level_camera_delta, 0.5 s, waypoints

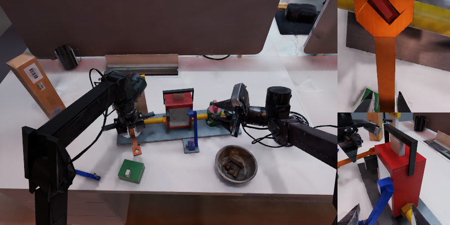R 128 541 444, -92 18 35, 35 0 94, 48. L -149 621 414, -5 100 2, 94 3 35, 14. Camera 707, -3 77 63, 100 4 0

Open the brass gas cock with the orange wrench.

R503495499500499500502 L538499527505436491486
